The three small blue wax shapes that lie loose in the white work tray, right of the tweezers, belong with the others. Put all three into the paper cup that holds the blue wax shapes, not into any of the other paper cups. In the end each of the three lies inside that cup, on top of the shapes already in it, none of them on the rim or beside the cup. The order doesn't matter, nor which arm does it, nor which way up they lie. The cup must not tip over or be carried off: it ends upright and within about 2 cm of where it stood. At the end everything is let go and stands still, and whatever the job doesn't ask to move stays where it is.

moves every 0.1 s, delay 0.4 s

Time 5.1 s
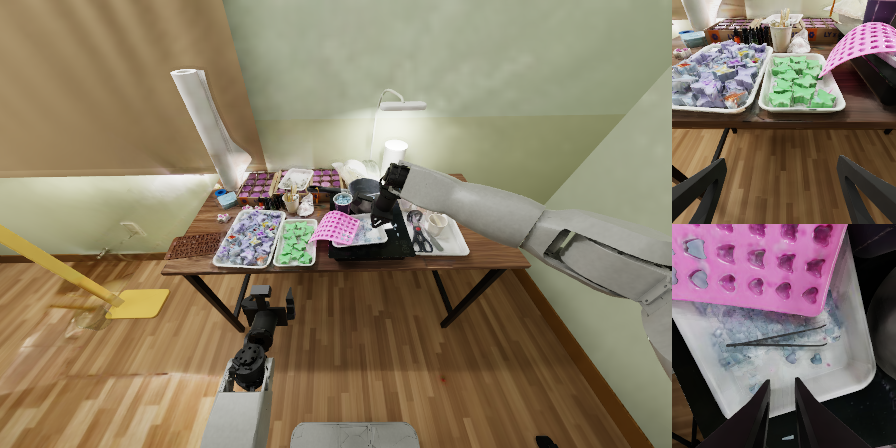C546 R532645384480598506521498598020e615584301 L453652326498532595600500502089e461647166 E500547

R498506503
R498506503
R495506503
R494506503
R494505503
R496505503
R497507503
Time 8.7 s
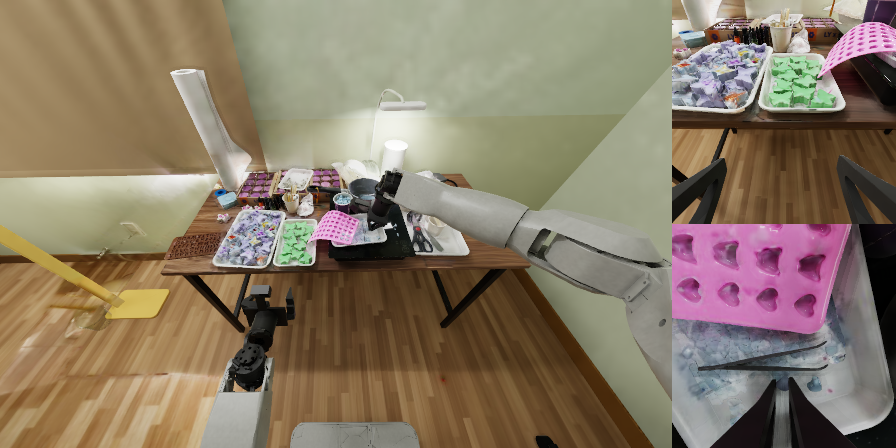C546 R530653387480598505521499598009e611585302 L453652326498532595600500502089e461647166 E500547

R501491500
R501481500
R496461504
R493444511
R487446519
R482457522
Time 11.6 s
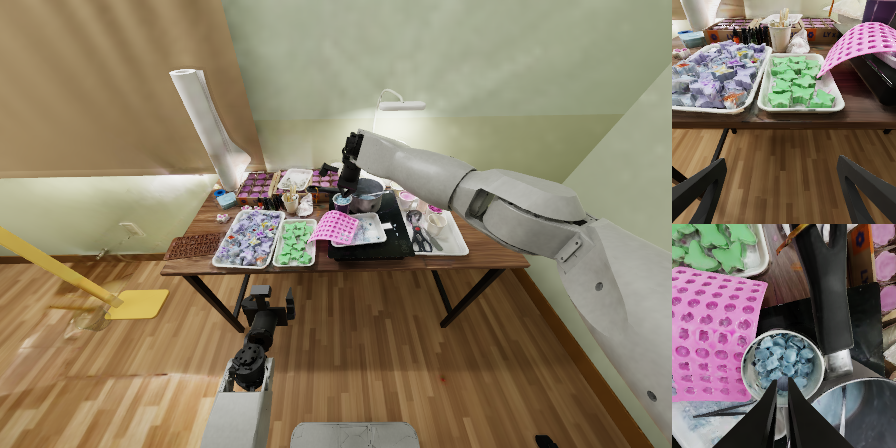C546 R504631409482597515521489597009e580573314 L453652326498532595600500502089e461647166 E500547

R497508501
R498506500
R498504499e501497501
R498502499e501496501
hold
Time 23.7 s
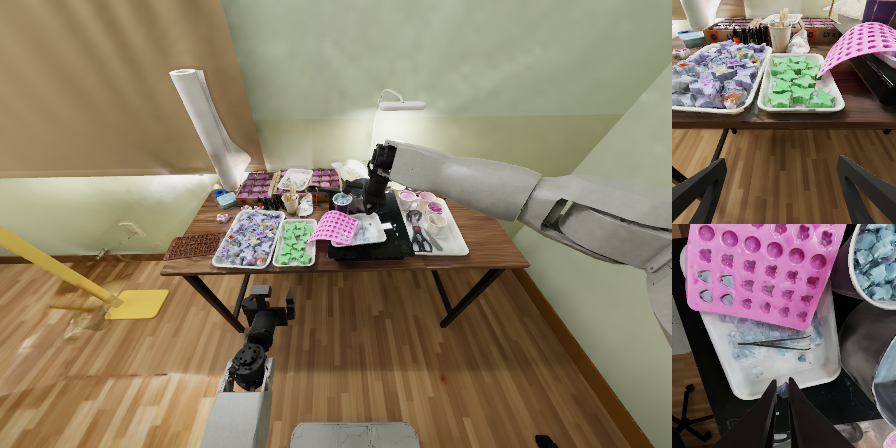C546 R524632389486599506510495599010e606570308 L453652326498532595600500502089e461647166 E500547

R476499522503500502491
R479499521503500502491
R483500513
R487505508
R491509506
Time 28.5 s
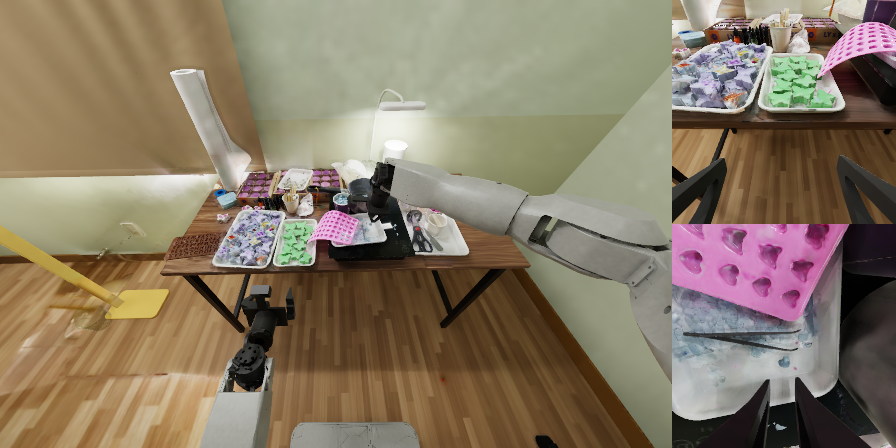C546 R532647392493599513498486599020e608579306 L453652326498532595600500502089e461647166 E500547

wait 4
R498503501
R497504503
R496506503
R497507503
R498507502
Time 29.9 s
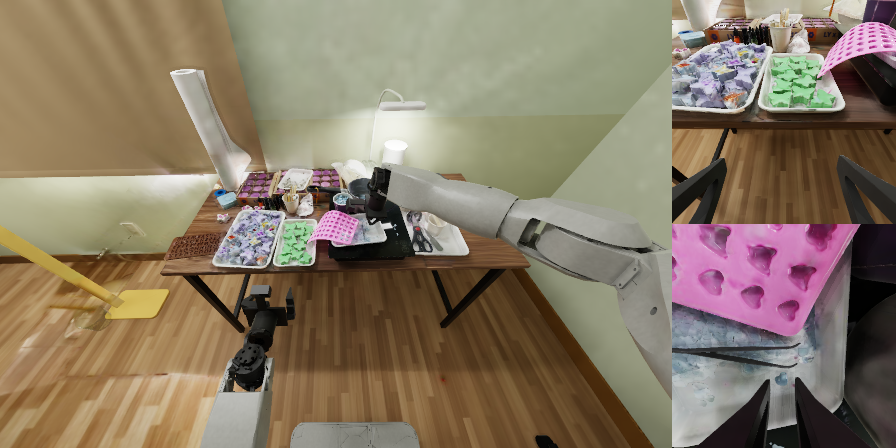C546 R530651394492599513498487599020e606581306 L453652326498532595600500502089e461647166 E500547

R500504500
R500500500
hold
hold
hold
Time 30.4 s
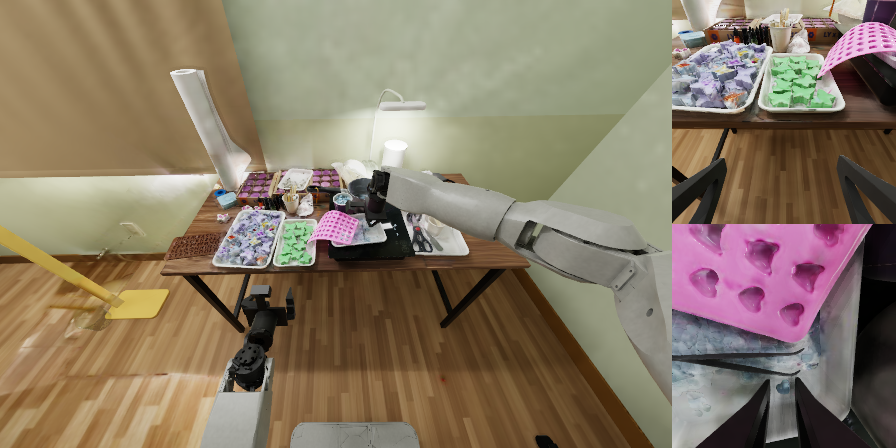C546 R530653393492599513498487599020e605582306 L453652326498532595600500502089e461647166 E500547

R500500500500500500485
R500499500500500500485
R500499500500500500495
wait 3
R501490500
R501482498
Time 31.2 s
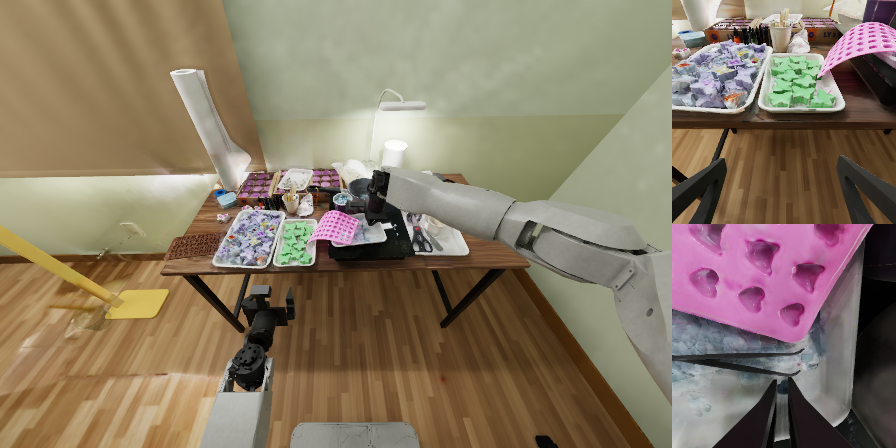C546 R530653393493599513498487599009e605580306 L453652326498532595600500502089e461647166 E500547

R496463501
R493447506
R487449512
R482459515
R483477510
R486490504
R494498501
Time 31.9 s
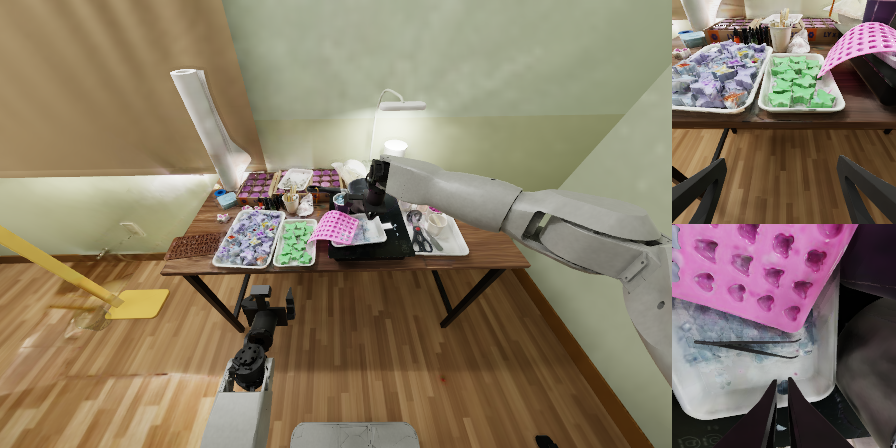C546 R528638394493599512497487599009e605576308 L453652326498532595600500502089e461647166 E500547

hold
hold
hold
hold
R489497509500501503492
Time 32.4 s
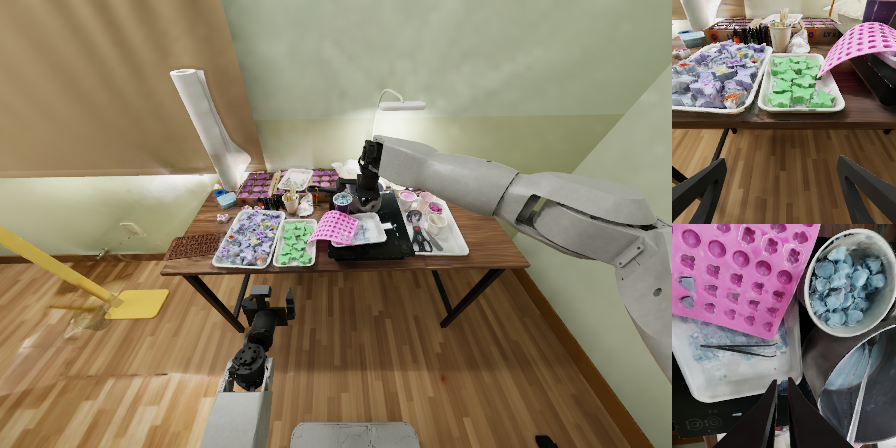C546 R522632396493599513497486599009e599571311 L453652326498532595600500502089e461647166 E500547

R478494519500501505492
R479495514500500504492
R474497513500500504492
R473499515500500505492
R474500518500501505492
R478500512500500504492
R483505508500499503492
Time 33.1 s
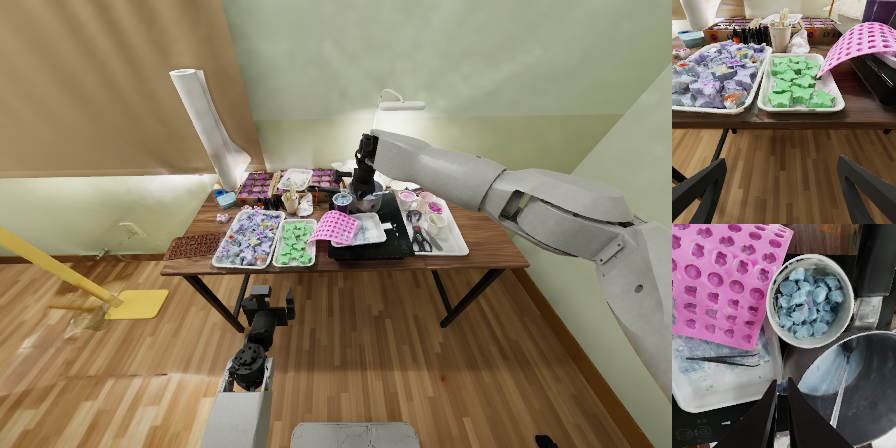C546 R516630402488598513500487599009e592571312 L453652326498532595600500502089e461647166 E500547

R487509506
R490511505500500502492
R492510503
R492507502499500502492
R494505503
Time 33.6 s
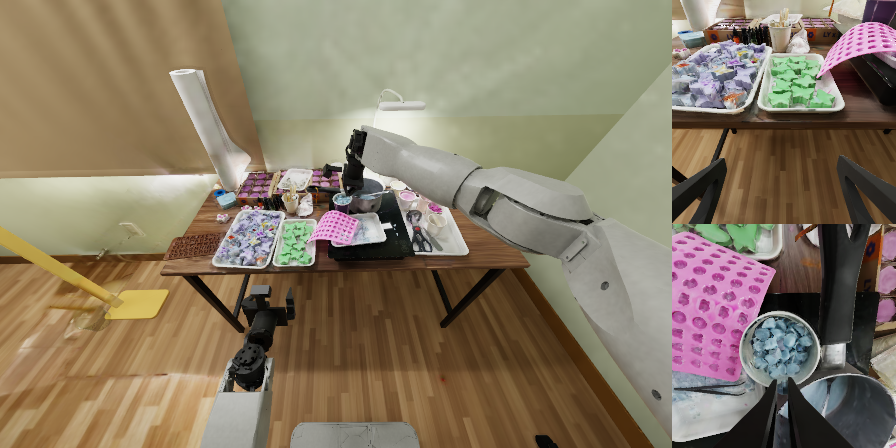C546 R507631410483598514501486599009e580572314 L453652326498532595600500502089e461647166 E500547

R494505502
R495507500
R496508499
R498506499
R498503499
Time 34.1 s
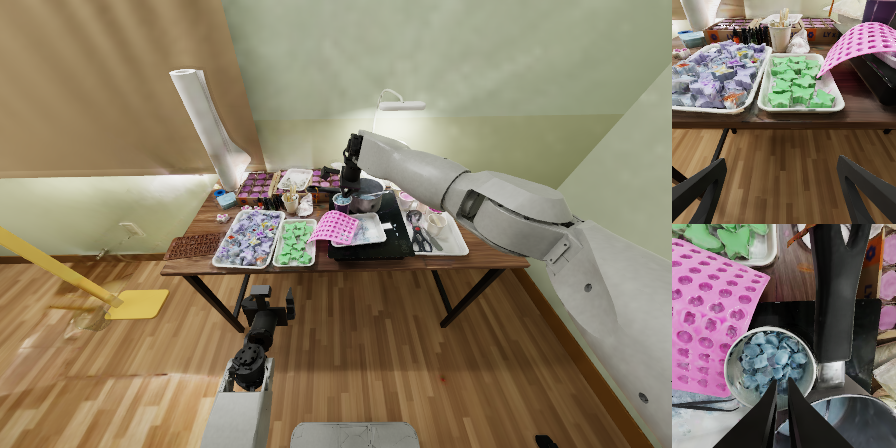C546 R506633411481597513502487599009e576574314 L453652326498532595600500502089e461647166 E500547

R498500500
R498500500
R498500500
R498500500
R497500500
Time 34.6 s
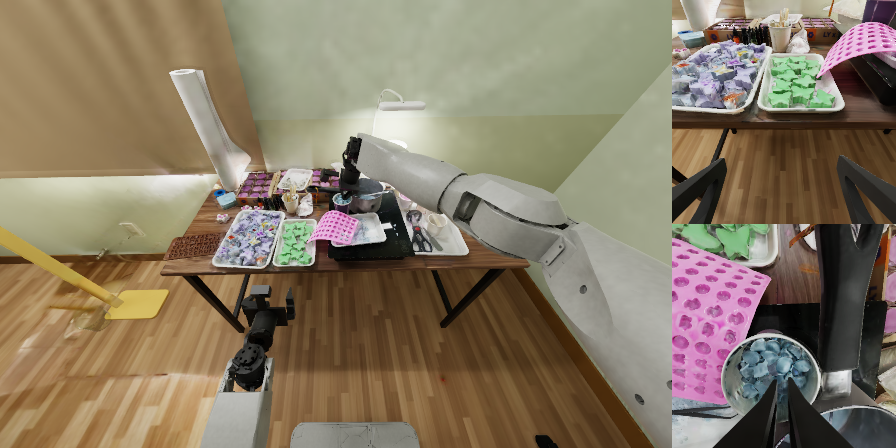C546 R505635411481597513502487599009e575575314 L453652326498532595600500502089e461647166 E500547

R498500500
hold
hold
hold
R499501500500500500514
R499501500500500500513
R500501500500500500510
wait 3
R501489499
R502477498
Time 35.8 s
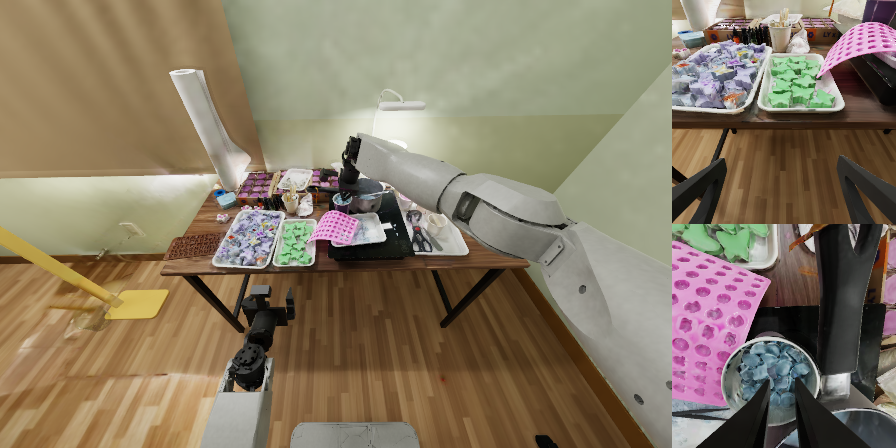C546 R505635411481597513502487599020e576574314 L453652326498532595600500502089e461647166 E500547

R509466491
R518455489
R525462488
R528475488
R521488490
R514496493
R507498496
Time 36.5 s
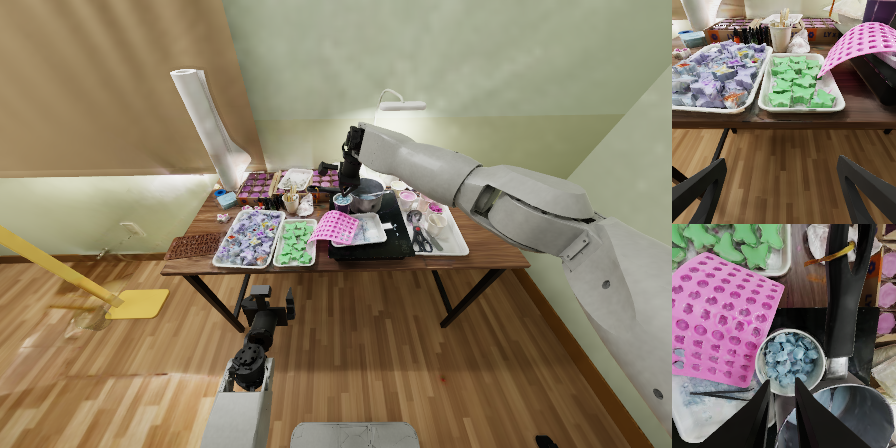C546 R508620405480597513501487599020e586570314 L453652326498532595600500502089e461647166 E500547

R502499497
R502500498
hold
hold
hold
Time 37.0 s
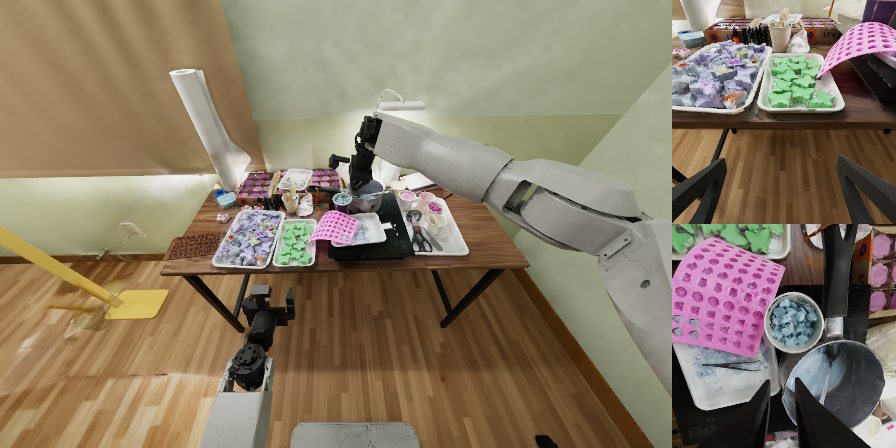C546 R513618403480597514502487599020e594568313 L453652326498532595600500502089e461647166 E500547

hold
hold
hold
hold
hold
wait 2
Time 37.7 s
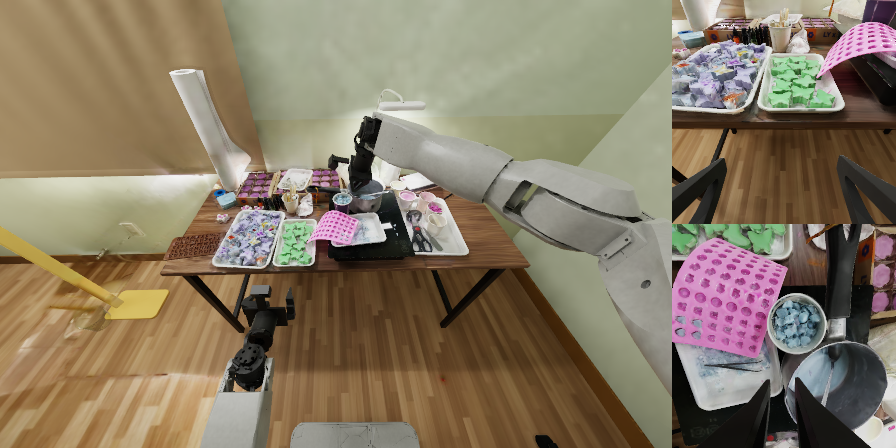C546 R513618402480597513502487599020e594568313 L453652326498532595600500502089e461647166 E500547

hold
hold
hold
hold
hold
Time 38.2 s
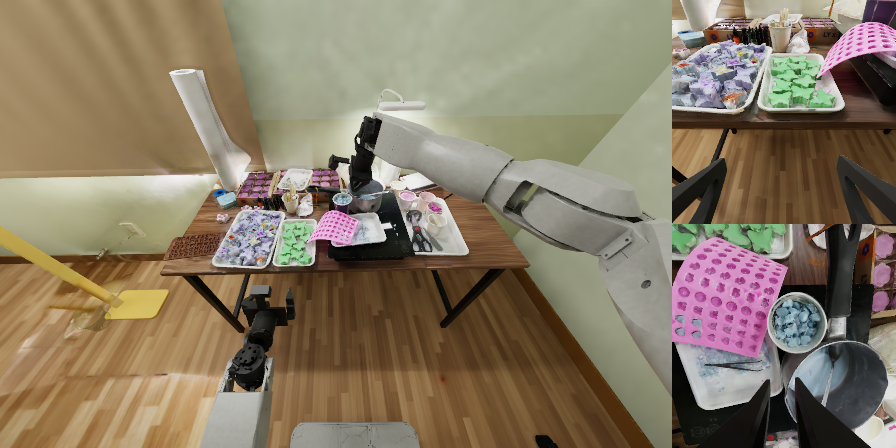C546 R513618402480597513502487599020e594568313 L453652326498532595600500502089e461647166 E500547

hold
hold
hold
hold
hold
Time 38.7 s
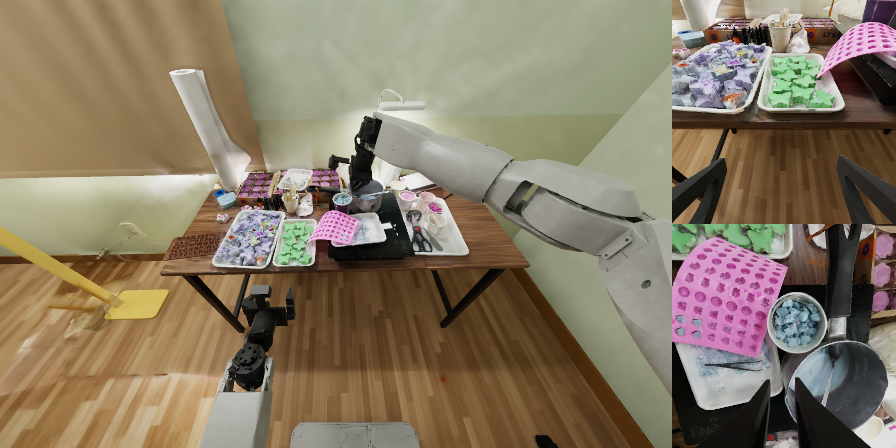C546 R513618402480597513502487599020e594568313 L453652326498532595600500502089e461647166 E500547

done
